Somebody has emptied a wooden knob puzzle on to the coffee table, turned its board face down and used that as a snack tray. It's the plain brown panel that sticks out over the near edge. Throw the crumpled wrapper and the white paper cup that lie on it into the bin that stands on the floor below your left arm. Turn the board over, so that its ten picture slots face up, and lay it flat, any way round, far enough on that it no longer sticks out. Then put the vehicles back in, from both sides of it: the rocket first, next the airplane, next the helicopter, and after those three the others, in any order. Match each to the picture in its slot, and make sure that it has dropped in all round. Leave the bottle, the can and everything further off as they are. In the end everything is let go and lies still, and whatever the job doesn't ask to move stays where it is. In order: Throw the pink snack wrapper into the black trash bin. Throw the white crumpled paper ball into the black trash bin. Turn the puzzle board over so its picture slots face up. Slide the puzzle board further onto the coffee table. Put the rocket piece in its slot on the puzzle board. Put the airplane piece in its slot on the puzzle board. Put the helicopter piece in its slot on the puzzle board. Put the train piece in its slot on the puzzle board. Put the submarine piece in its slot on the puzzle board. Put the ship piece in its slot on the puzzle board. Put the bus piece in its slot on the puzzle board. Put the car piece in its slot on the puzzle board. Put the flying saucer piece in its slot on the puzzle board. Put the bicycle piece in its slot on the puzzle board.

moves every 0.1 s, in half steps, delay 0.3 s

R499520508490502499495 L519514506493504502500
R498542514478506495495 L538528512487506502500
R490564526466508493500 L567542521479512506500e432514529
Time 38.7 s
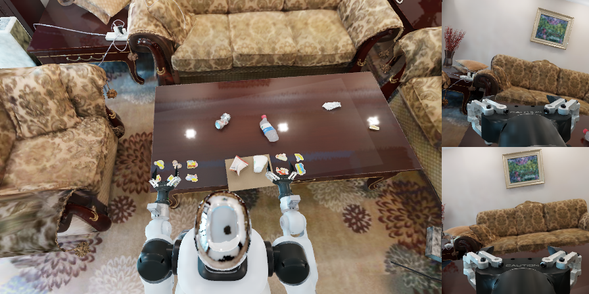C560 R564771387494504600599512505101e580782226 L432771381502504600598479499101e439782217

R485580533458508495500 L588554526472518508500e411524547
R485588539453508495500 L604562529468522509500
R488594544449510496500e607506650 L606564530468520509500
R485594548448510498500e687450688 L605566532467520510500e458548606
R492612544440506491500e681422714 L605570532467522512500e358522656
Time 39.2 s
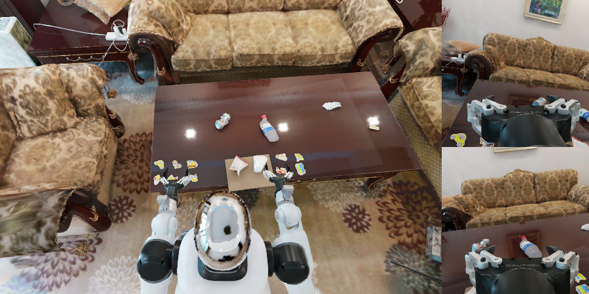C560 R563790392503537593600506494098e585785241 L449784386512526596598483492101e427785228

R500624544433506491500e619426719 L606570530468524515500
R508622549433508491500e563434709 L603578527469526519500
R511600550445508495500e525446672 L605578527469526519500e409454725
R510572547461506498500 L600580530468524521500e455444719
R507552532473506500500 L593580532467524523500
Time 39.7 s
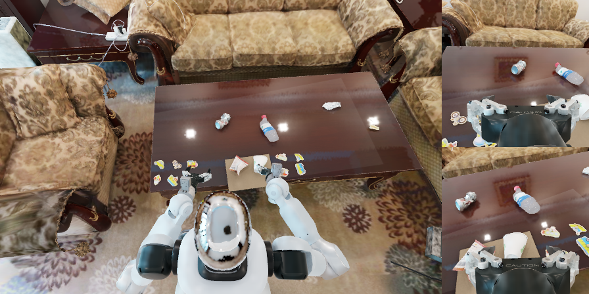C560 R559820402508580560599502484098e606778281 L479803395526557578596488476101e405788273

R500538521481504500500e498474560 L595582531468524521500
R499518510491500501500e511470537 L597578533470522522500
R506504506 L595580532470522522500e563408669
R506500502 L581570530475520519500e567404643
Re518468516 L560564530479518520500
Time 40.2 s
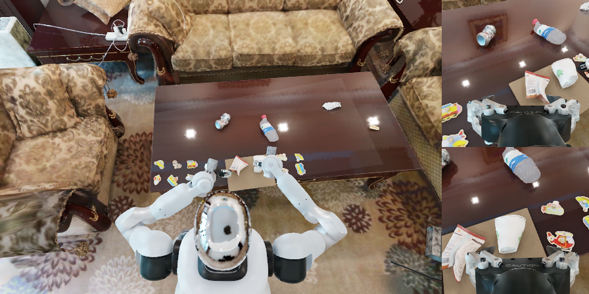C560 R559830407509590543598499481098e608770303 L507822402529581551590495458101e405773319

Re525460521 L542548520484512516500
R510498503 L528532517491506510500
L510520507496504505500e522468528
Re510482509 L500506506e506480514
Re509482511
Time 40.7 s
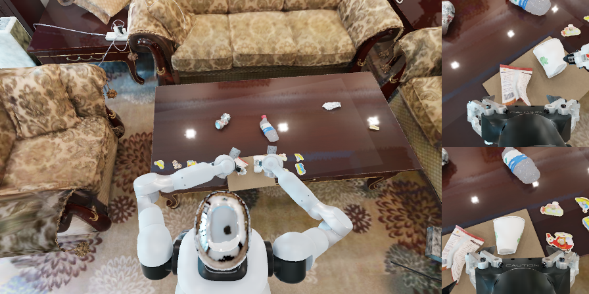C560 R560830408510590543598499481098e611765306 L521834406524591535585498447101e417757343

hold
hold
hold
hold
hold
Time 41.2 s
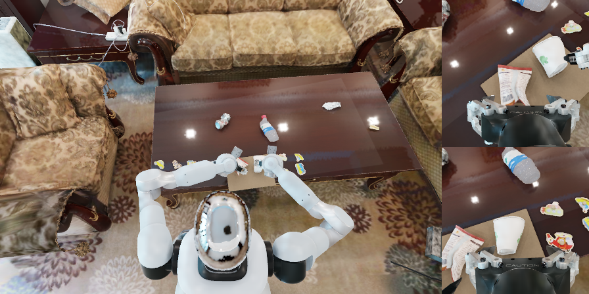C560 R559830408509590543598499481098e612763306 L521834407523591535585499447101e419755346

hold
hold
L501506511
L502512521498498499500
L501524536e520472521
L502532545e525464527
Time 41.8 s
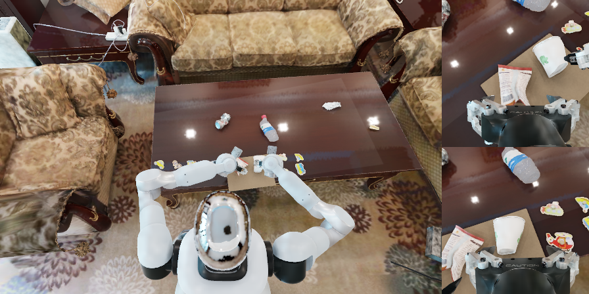C560 R559830408509590543598499481098e612763307 L521835407524591535585498447101e420754347

L493550536
L495566517
L497566503
L500554500e522490511
L500538500e518476516
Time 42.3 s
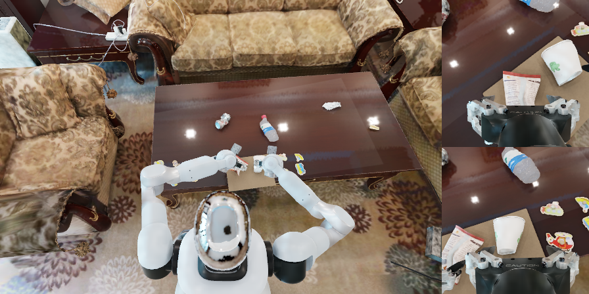C560 R559830408509590543598499481098e612763307 L521846415524591534585498447101e425750350

L497524501
L500514500499500502460
L503504499500500500460
L503500497500502500460
L503500497500502500460
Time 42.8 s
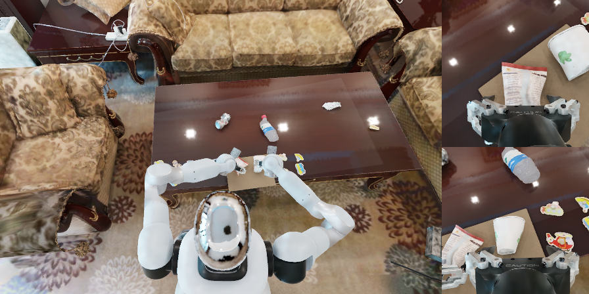C560 R559830408509590543598499481098e612763307 L520853416523591534585498448081e428750351

L501502498500500500460
L500502500500500500460
L500500500500500500460
hold
hold
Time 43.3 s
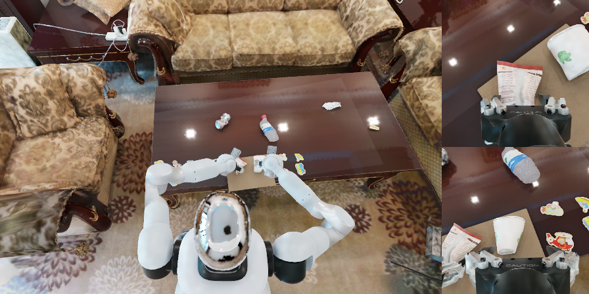C560 R559830408509590543598499481098e612763307 L521853415523591534585498448071e427749351

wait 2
R494506511 L497474495
R488512524499502497500 L496448492
R476526541e476492547 L486414477500500500490
R470534553e474486555 L477398459497500501490e448430511
R483552545 L456424421495500503490e432432501
R487566534 L437456394494500504490
R493572510 L425494369487500506490
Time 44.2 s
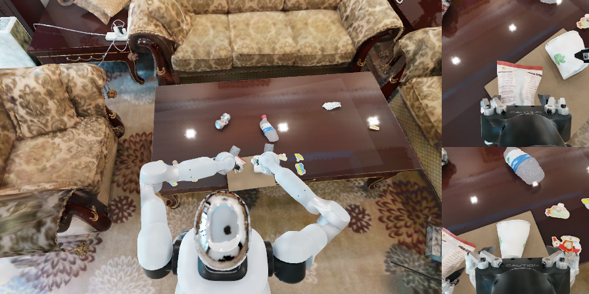C560 R556835415510590543598498480098e608763313 L517839410522592533586498449071e419744350

R496566499e494496511 L430494372490500505490
R499550496e503486511 L427500374491500503490
R504530499 L426506371489498503490e431480461
R506512502500500500460 L425512373490498505490e436484458
R500504500500500500460 L426514376490500505490
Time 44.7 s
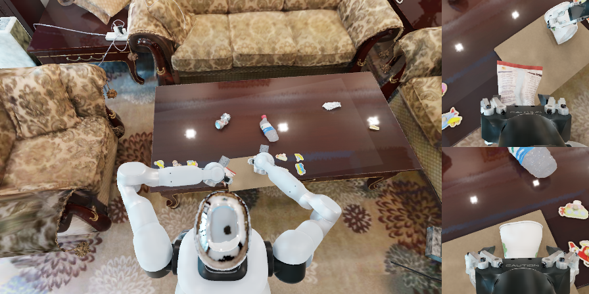C560 R554850419510590542598498480098e604763318 L498834382516595527587499451071e401736344

R498502499500500500460e507482511 L428530376488498505490
R498502499500500500460e508478513 L427540382490498505490
R501502498501498498460 L430558385490498505490
R501502498500498500460 L434570391491498503490
R499502497500500500460 L439588401491498503490
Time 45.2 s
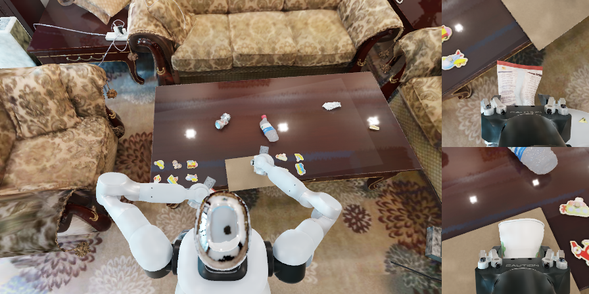C560 R554851419510590543598499480068e604761320 L476842349511598518588499453071e385737331

L441598408491496503490e477544448
Re506478513 L445610422492496504490e488552452
Re506476514 L447616428492496504490
L449620435494498504490
L451622436494498504490
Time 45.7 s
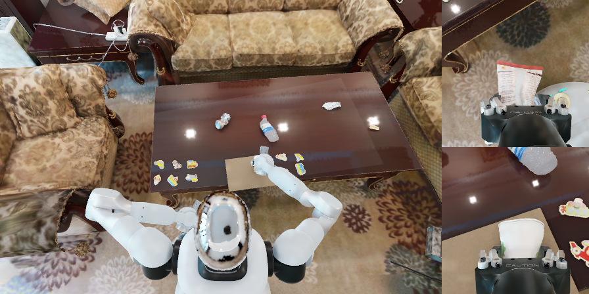C560 R554851419510590543598499479068e605760320 L463863328509599512589498455071e379744320

L456606442494498504490
L460590454494498504490e509546471
L472564468e507536473
Re505482510 L479546481
Re505482510 L495522496
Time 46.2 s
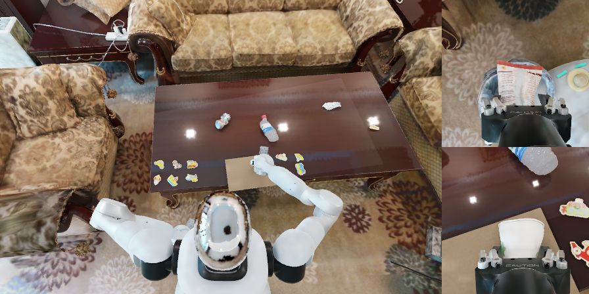C560 R554851419510590543598498480068e605758322 L453891312506600507590497456071e380755314

L499508497
hold
hold
hold
R497476495500498500490 L501500503500500500531
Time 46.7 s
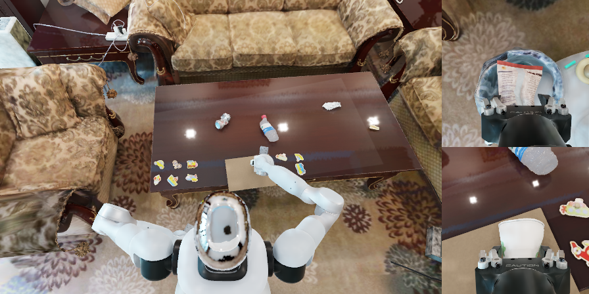C560 R554851419510590543598498480068e606755323 L450897309505600506590498457071e381759311

R494450494500494500490 L499500502500500500531
R476414488504486501490 L500500500500500500527
R462390481506482502490 L500500500500500500509
R431412453510466501490 L489480509
R404440431514452502490 L478460516502496501500
R391478406510444501490 L462430528504492499500
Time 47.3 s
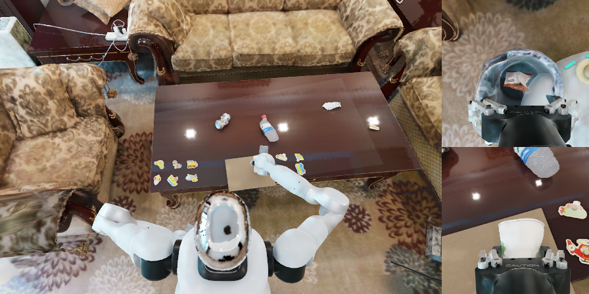C560 R551839414507590543599498488068e610752321 L450897309505600506590498457101e379757310

R394490405510444503490 L456408532505492497500
R395498403509446505490e516480490 L449394540506492496500
R396500404510446503490e510478501 L450390539506492496500e437404423
R395500408509446505490 L447390542508492496500e445406409
R395500408508446507490 L448388544508492496500
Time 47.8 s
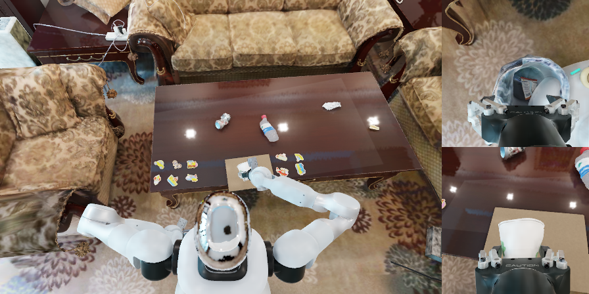C560 R525832393483585550594499535068e616747316 L440879317506599510592498462101e370742303

R402508407508448507490 L448390551508490496500
R398516404506448506490 L451392556509488497500
R399526402506448508490e474500534 L453398567511486497500
R400532405505450510490e468502542 L458402577511486497500
R413546411504452508490 L469418597514484496500
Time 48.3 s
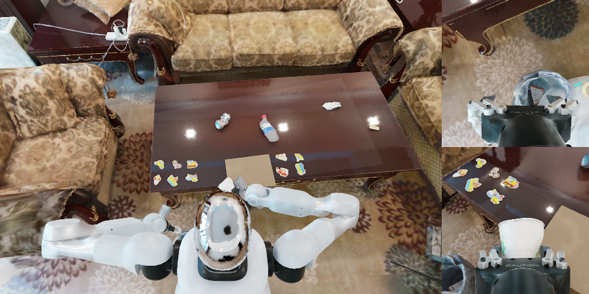C560 R497836366453579539563498578067e614747319 L424849331507598518596498471101e359720282

R414556416504454508490 L478434613518480497500
R421570418504460508490 L490462623520478498500
R426580417502462507490 L505480630520478498500
R435592420500464506490 L510492614515482499500
R439596428502466507490 L507492601513484500500
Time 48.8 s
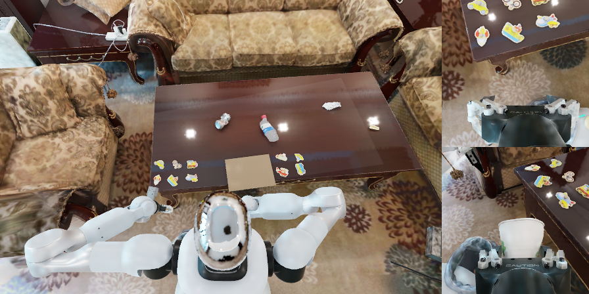C560 R476847345436574521529498596067e605752326 L419833354506595531599498486101e359715276

R445604430501470504490 L503496570510488501500e507532536
R447606430501470504490e425568493 L502496551508492501500e506526521
R446604432500470506490e421570485 L500496525
R446606432498472506490 L501496511
R451594444501476504490
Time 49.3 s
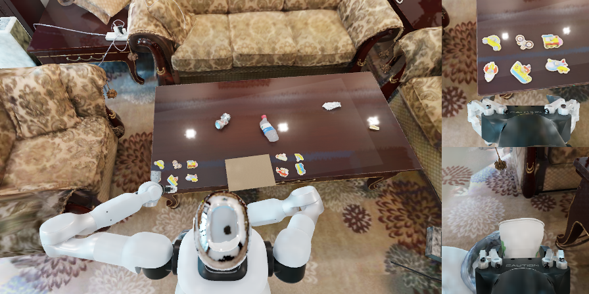C560 R461872324429570499498499600067e587765330 L420831376502591541600499498101e360722288

R461582452501478503490
R472558468501484503490e450540473
R478540483501490503490e469532471
R488518498
R491502508
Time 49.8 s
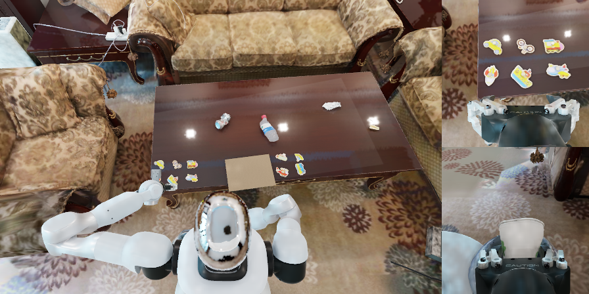C560 R450894308428567483476499597067e569778326 L421831377502591541600499499101e360723289

R494494511
R495494509
R495494509
R495494509
R496496507
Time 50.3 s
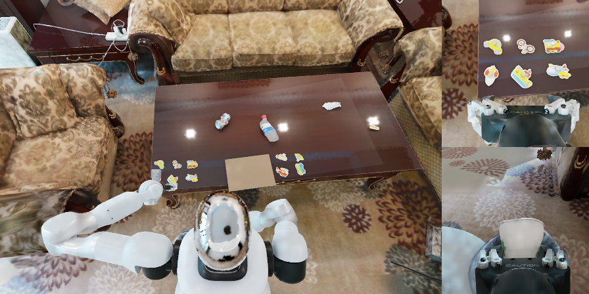C560 R449896307428567482475499597067e566782323 L420831377502591541600499499101e360723289

R497498503
hold
R499500502500500500534
R499500502500500500534
R500498500500500500530
R500500500500500500512
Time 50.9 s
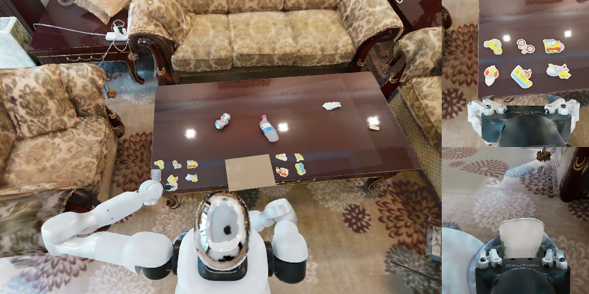C560 R449896308427567482475499597070e566782324 L420831377502591541600499499101e360723289

R519486514505504504500
R537472529511508510500
R568454549522516517500e603480474
R585440561529520522500e622474461
R601432564532526519460
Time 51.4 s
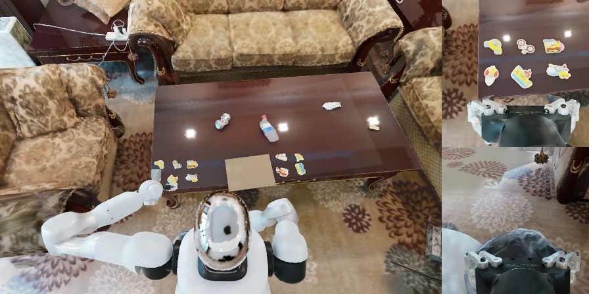C560 R451893311425564487478493597100e573780322 L421831377502591541600499499101e360723289

R602428568536528518460
R601426566541528515460
R605432565543530510463
R608440564546534502475e571478430
R613446568549538497487e555490427
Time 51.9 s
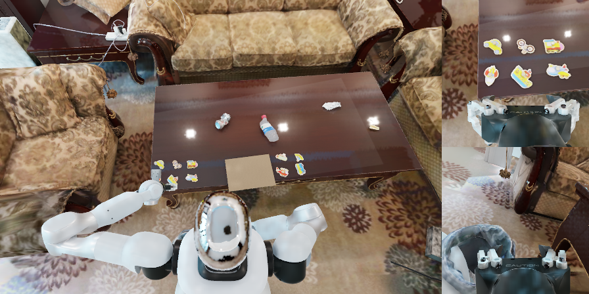C560 R475875331416548526504458590060e598773313 L421831377502591541600499499101e360723289

R615456568549542492500
R615466568549542486500
R613476568549544478500
R617486567549546472500
R610490563545548466500e475544446
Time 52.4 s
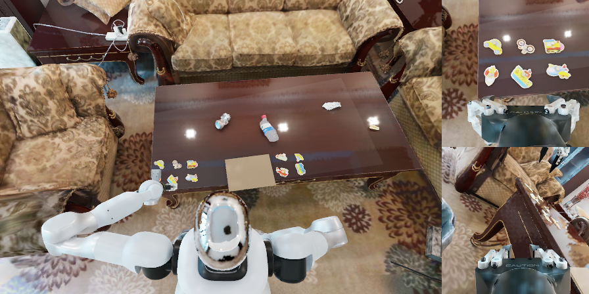C560 R506860354438525574527418550036e609771297 L421831377502591541600499499101e360723289

R610494565542552461500e464552442
R597494556532548464500
R586500546524542466500
R562498535517530474500
R541500524510522482500e473526466
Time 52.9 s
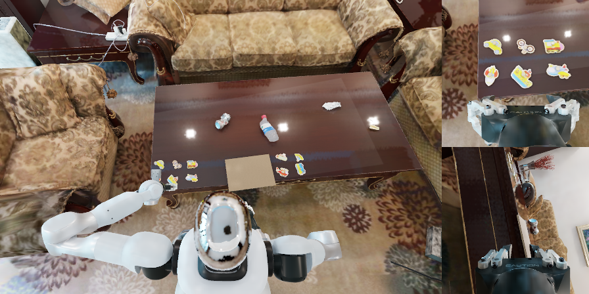C560 R532856369477506597512401509036e605779288 L421831377502591541600499499101e360723289

R522502511505512491500e486516470
R511506499
R503504497
hold
hold
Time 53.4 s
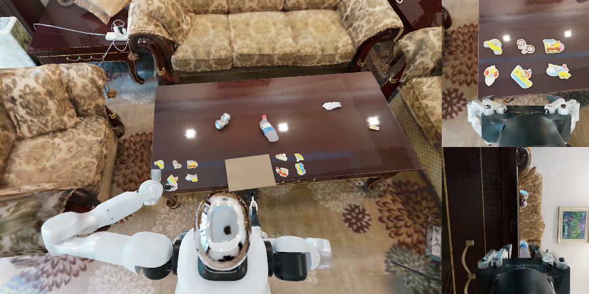C560 R541856375494499600499400499036e598785283 L421831377502591541600499499101e360723289

R499500508
R500500519
R499500537
R499500550
R499498550e490506505
R500498544e490506499
R504502527
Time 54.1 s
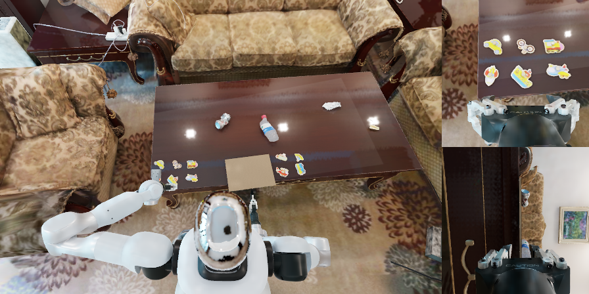C560 R540856382494499600499400499036e597786284 L421831377502591541600499499101e360723289

R501500517
R499498510500500500464
R498498506500500500464
R499500502500500500476
R499500502500500500495
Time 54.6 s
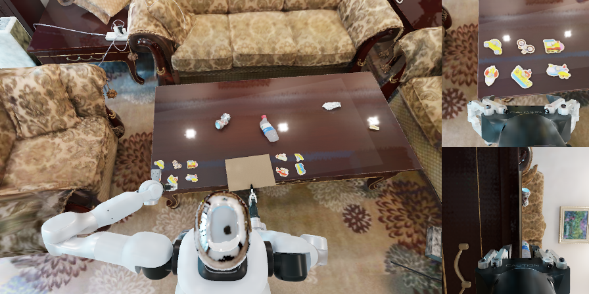C560 R541856388495499600499400499015e596786286 L421831377502591541600499499101e360723289

R499500502500500500495
R499500502500500500495
R499484504499498504495
R496468507499498508495
R492432512500498521495
R486404517501496530495e549468486
R480378523501492555495e555460478
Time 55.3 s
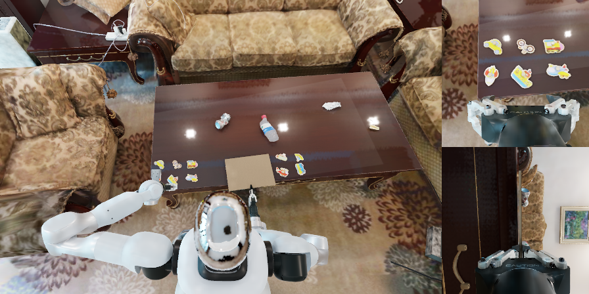C560 R540853388494500600503400501006e600783285 L421831377502591541600499499101e360723289

R474372521496490577495
R472376516494488584495
R469380511493488586495
R470398507491490585495
R469410505490492585495
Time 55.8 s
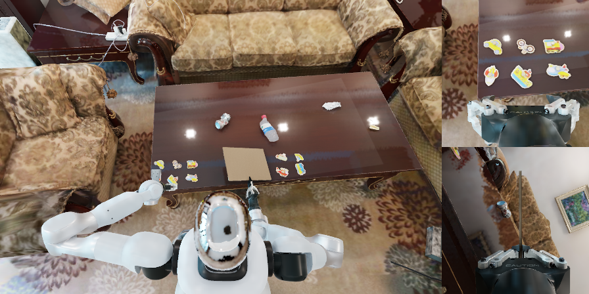C560 R534829393487500599553415507005e609777282 L421831377502591541600499499101e360723289

R472430503488492584495e505498470
R472444502488492584495e498506468
R475470498486496584495
R472486497484498583495
R470512495482498582495
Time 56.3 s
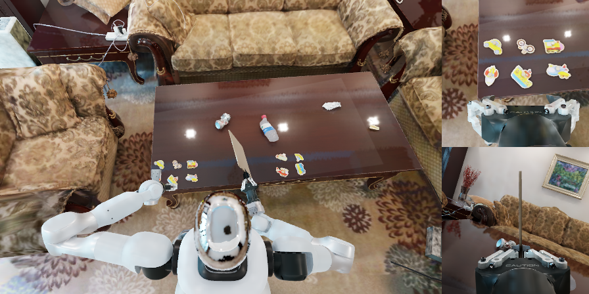C560 R526810394480499598597487520005e612774278 L421831377502591541600499499101e360723289

R473526493484498583495
R473552491482500582495e443552454
R472570489482502582495e427560441
R482590484479506584495
R483602486481506580495
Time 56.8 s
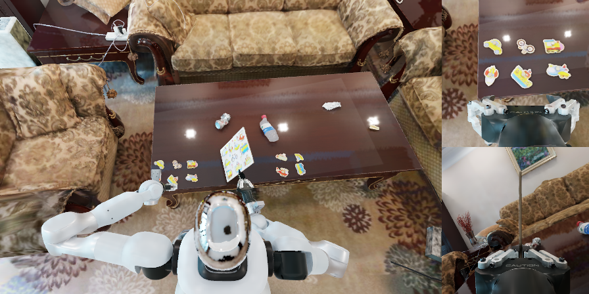C560 R517814393477499597581556519005e605780272 L421831377502591541600499499101e360723289

R480610477483506581495e376558422
R477622467480506582495e361552417
R495620469483508560495
R500602479490506532495
R502568492496504513495
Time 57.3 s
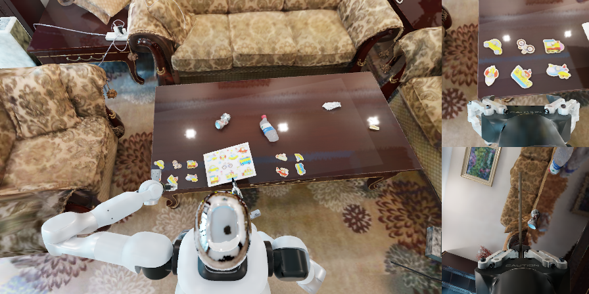C560 R510838387480500598516599503006e583793260 L421831377502591541600499499101e360723289

R500544500
R501522504
R501510504
R499504502e508500513
Re511500512
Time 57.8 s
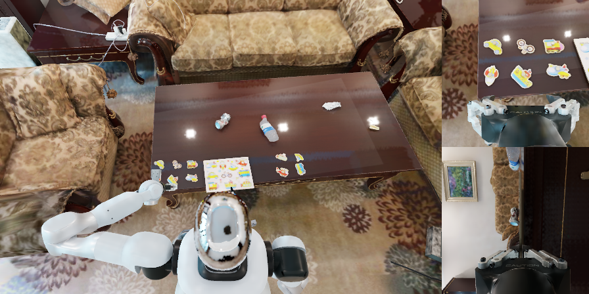C560 R510855384483501599502600499006e569798257 L421831377502591541600499499101e360723289

hold
hold
hold
R501500498500498500514 L494504506500488500460
R501500498500498500513 L488510511498476499460
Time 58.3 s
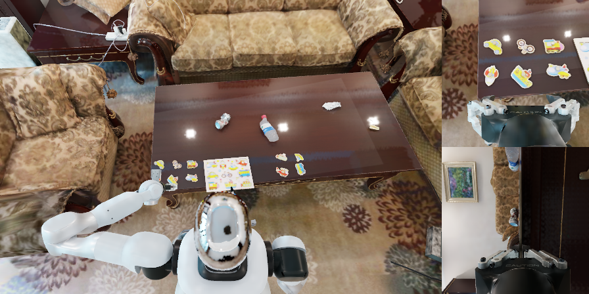C560 R510855385483501599501600499005e569798259 L421831377502591541600499499101e361723290

R500500500500500500511 L485518520498460499460
L479520527500446500460
R501498484e515496499 L478524529500440500471
R507496466e523492488 L476526530498438499484
R513490447494498487500 L475526532498436499495
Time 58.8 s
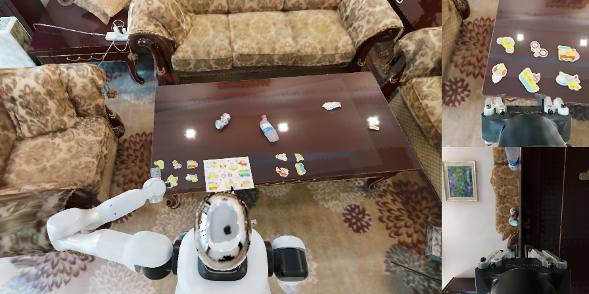C560 R510855384483501599501600499017e572797257 L416834382488591539594498534040e364729298

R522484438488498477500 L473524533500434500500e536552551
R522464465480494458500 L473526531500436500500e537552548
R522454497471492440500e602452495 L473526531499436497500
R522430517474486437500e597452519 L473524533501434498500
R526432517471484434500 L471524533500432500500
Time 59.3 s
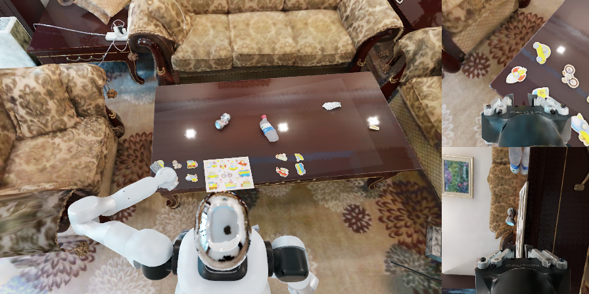C560 R514855374483516597521597488017e583792255 L410840387470592526564499577030e371739311

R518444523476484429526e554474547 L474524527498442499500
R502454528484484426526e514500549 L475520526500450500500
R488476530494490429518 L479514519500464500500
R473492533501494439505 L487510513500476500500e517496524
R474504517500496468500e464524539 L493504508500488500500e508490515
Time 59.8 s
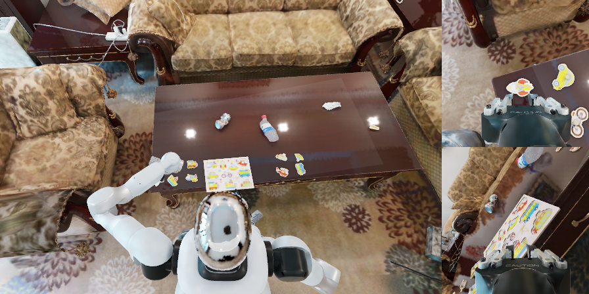C560 R519846378490546588573563475039e597786261 L403846394462592507514498599030e380747321

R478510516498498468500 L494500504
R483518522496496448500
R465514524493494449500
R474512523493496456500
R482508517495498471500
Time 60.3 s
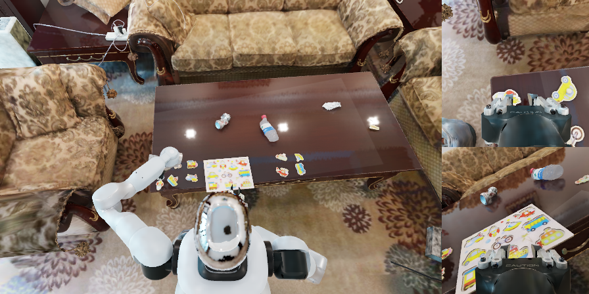C560 R514847383508547588595524478042e588792272 L402847395462592503503498600030e383747325

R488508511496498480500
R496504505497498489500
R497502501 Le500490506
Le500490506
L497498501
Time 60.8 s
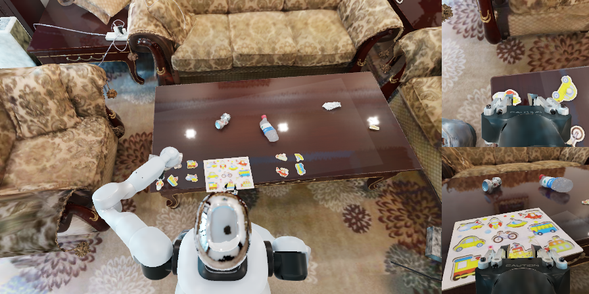C560 R510849387518548586598499480042e578796281 L402847395462592503503499600030e383747325

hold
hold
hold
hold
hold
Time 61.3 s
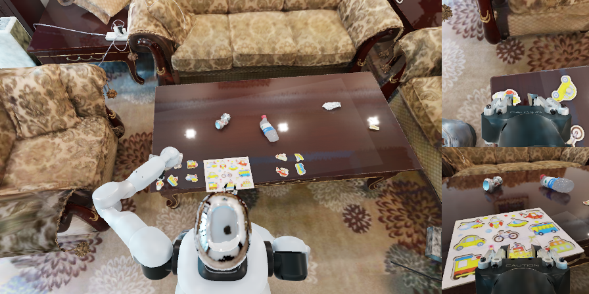C560 R510849387518548586598499480042e577796281 L402847395462592503503499600030e383746325

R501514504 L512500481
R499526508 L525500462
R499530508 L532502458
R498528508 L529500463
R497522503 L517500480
